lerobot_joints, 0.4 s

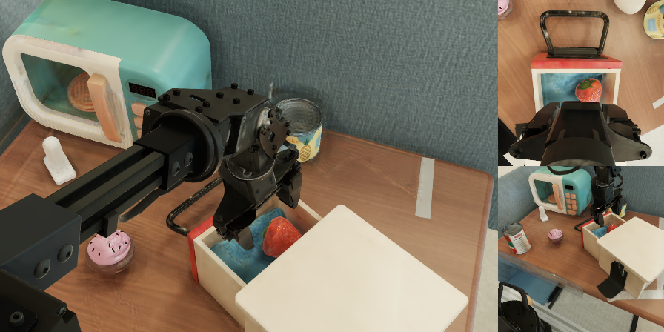R joints -6 5 20 0 54 -74, 324 -40 119, 15 -7 -99, 90 -40 17, 48. Camera 10 -153 596, 59 24 -77, 38 -93 0
{"j1.pos": -5.7, "j2.pos": 4.8, "j3.pos": 19.5, "j4.pos": -0.1, "j5.pos": 54.2, "j6.pos": -74.5, "grip.pos": 100}

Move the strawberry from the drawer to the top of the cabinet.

{"j1.pos": -7.0, "j2.pos": 6.5, "j3.pos": 20.7, "j4.pos": 0.1, "j5.pos": 50.7, "j6.pos": -75.4, "grip.pos": 100}
